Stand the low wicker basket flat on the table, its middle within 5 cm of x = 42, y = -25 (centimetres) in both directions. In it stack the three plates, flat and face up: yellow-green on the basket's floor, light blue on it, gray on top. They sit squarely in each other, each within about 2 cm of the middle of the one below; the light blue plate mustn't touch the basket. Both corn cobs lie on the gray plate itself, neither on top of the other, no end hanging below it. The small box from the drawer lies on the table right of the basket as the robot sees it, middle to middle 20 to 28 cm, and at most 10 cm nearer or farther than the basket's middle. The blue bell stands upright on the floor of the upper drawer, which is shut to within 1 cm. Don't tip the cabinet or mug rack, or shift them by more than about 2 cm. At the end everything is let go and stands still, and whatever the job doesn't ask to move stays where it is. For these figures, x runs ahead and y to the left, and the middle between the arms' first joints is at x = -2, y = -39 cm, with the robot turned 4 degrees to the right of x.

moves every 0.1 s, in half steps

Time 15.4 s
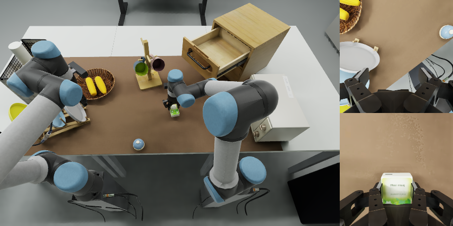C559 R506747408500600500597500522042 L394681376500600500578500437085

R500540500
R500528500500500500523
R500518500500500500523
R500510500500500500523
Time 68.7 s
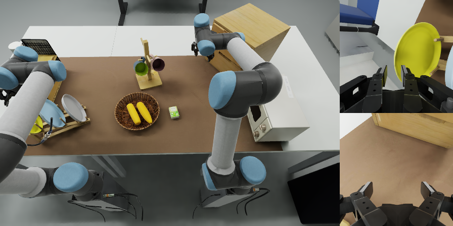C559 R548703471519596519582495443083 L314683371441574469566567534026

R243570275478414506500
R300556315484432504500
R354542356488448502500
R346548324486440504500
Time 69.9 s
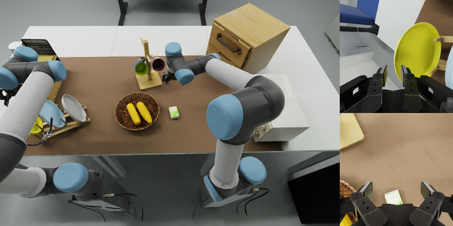C559 R509715430508599513599493491083 L314683371441574469566567534026

hold
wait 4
R470510488498492502500
R397534451490466504500
R303568393482432506500
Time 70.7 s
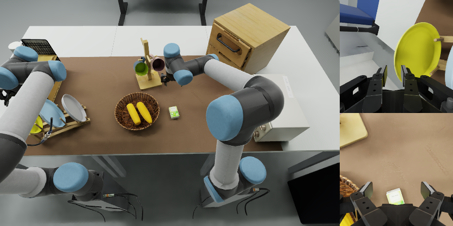C559 R504717428507599512600494496083 L314683371441574469566567534026

R317564400484436504500
R268584351478416504500
R324566382484436504500
R310576353482428504500
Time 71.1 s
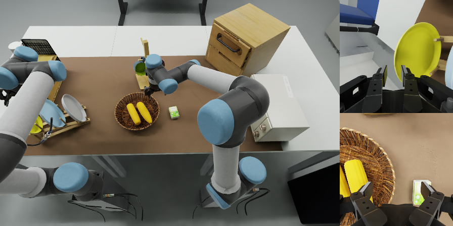C559 R480725413502600506596496527083 L314683371441574469566567534026

R336568364484436504500
R377552394486452502500
R419536429490468502500
R455520459494482500500
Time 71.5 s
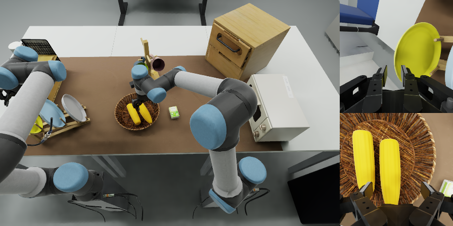C559 R464731400500600501588499547083 L314683371441574469566567534026

R476512480498492500500
R488508492
R494506496
R496504500
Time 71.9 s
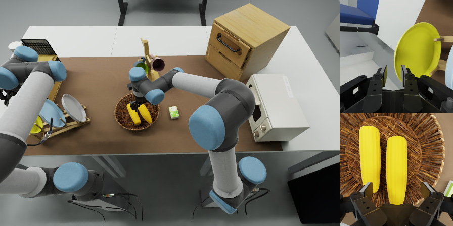C559 R462732398500600500587500549083 L314683371441574469566567534026

hold
hold
hold
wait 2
R506510502500500500481
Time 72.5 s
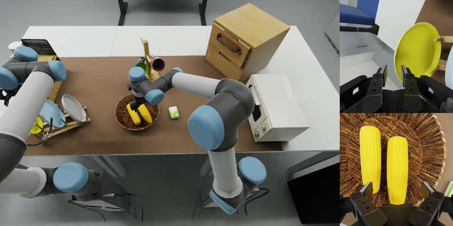C559 R462733398500600500587500549083 L314683371441574469566567534026

R510522502500502500481
R510534500500502500481
R510544500
R508548498498500500489
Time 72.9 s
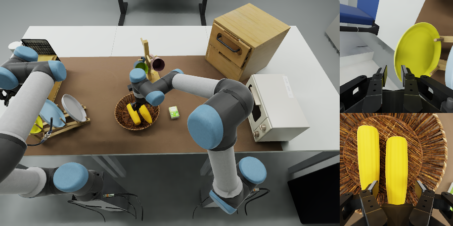C559 R462735398500600501587500549064 L314683371441574469566567534026

R506552498
R506554498
R506554498
R506554498
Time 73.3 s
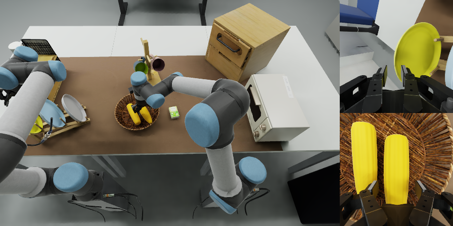C559 R462741399500600500587500549064 L314683371441574469566567534026

R506552498
R506536498498500500460
R506522498498500500460
R504512498500500500460
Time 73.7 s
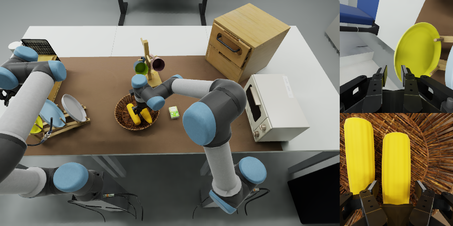C559 R462745399499600500587500549060 L314683371441574469566567534026

R504506496
R504504496500500498460
R506504496498502498460
R506494496498502498460
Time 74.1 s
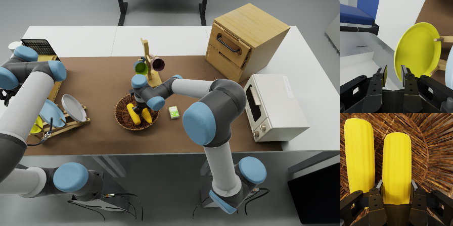C559 R462745399499600501587500549043 L314683371441574469566567534026

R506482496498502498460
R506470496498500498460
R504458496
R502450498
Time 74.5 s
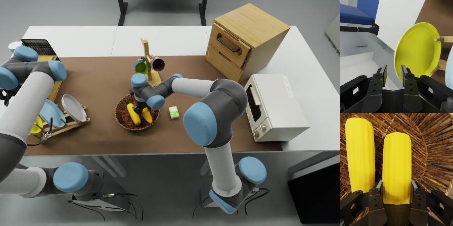C559 R463743398500600500587500549043 L314683371441574469566567534026

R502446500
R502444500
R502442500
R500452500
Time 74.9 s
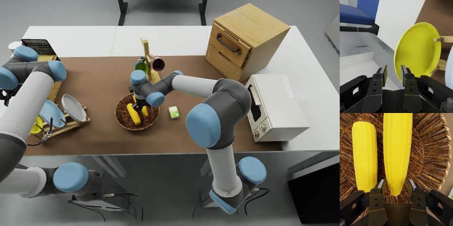C559 R463738398501600499587500549036 L314683371441574469566567534026

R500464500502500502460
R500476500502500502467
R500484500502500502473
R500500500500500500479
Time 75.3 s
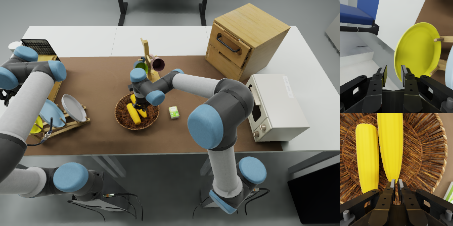C559 R463735398500600500587500549004 L314683371441574469566567534026

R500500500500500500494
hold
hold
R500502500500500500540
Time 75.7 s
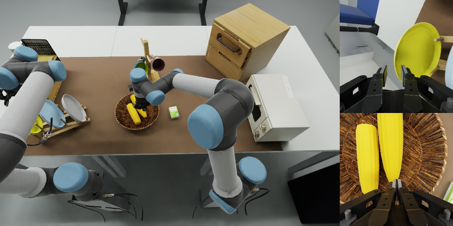C559 R463735398500600500587500549001 L314683371441574469566567534026

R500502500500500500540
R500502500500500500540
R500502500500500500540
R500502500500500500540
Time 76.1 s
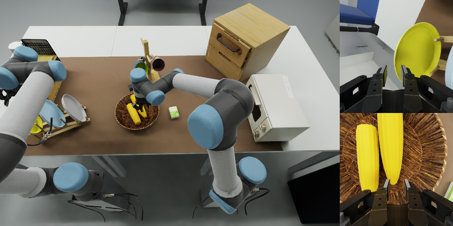C559 R463735398500600500587500549032 L314683371441574469566567534026

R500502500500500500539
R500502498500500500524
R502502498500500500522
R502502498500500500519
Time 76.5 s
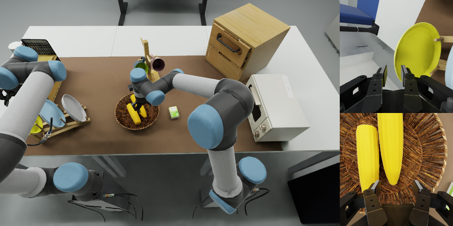C559 R463735398500600500587500549060 L314683371441574469566567534026

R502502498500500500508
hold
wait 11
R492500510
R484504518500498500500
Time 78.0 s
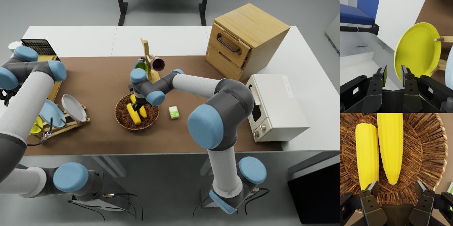C559 R463735398500600500587500549064 L314683371441574469566567534026

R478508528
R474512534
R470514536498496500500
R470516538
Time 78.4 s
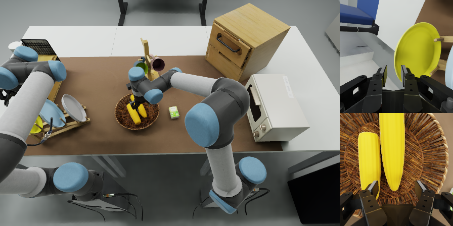C559 R460736402500600500587500550064 L314683371441574469566567534026

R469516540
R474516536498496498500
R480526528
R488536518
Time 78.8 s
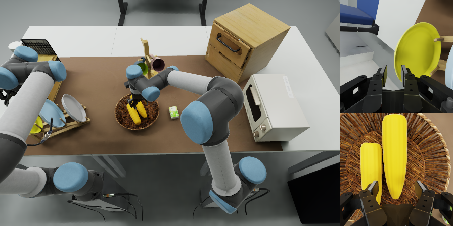C559 R457737406500600500586500551064 L314683371441574469566567534026

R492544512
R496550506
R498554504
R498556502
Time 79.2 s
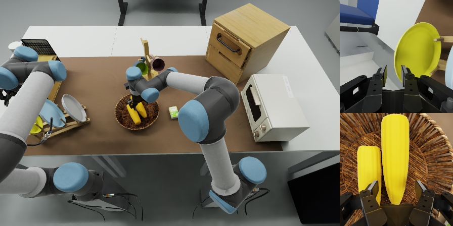C559 R456742407500600500586500551064 L314683371441574469566567534026

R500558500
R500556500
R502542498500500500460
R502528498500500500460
